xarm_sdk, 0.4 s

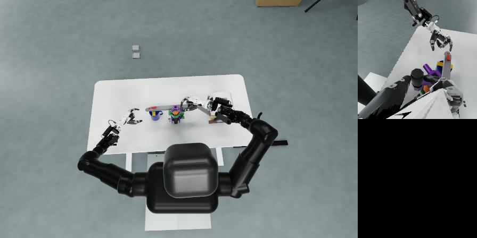R 414 -4 274, -31 81 -50, 93 36 1, 21, tips -17 121 198, -18 161 214, -29 117 165, -49 121 160, -70 124 156. L 440 279 96, 28 -93 -26, 96 29 0, 75, tips 17 84 205, 18 186 205, 30 114 158, 51 119 153, 72 125 149. Camera 2 26 1207, 35 -1 -94, 0 -100 1
right.set_servo_cartesian([413.9, -3.8, 274.0, 179.2, -60.2, 111.7])
right.set_gripper_position(186)
right.move_thumb(-17.3, 121.3, 198.0)
right.move_index(-17.7, 161.5, 214.2)
right.move_middle(-28.7, 117.2, 164.8)
right.move_ring(-49.4, 121.1, 159.9)
right.move_little(-69.8, 124.1, 155.5)
left.set_servo_cartesian([440.1, 279.0, 96.3, 179.2, 75.0, 106.0])
left.set_gripper_position(631)
left.move_thumb(17.3, 84.2, 204.9)
left.move_index(17.8, 185.9, 204.9)
left.move_middle(30.2, 114.3, 157.6)
left.move_ring(51.0, 119.3, 153.0)
left.move_little(71.7, 124.6, 148.8)

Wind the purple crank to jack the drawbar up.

right.set_servo_cartesian([432.6, -12.8, 273.6, 179.4, -60.1, 111.3])
right.set_gripper_position(0)
right.move_thumb(-17.3, 121.2, 198.0)
left.set_servo_cartesian([440.1, 279.0, 96.3, 179.5, 75.0, 106.2])
left.set_gripper_position(666)
left.move_thumb(17.4, 84.3, 204.9)
left.move_index(18.0, 185.1, 205.3)
left.move_middle(30.1, 114.3, 157.4)
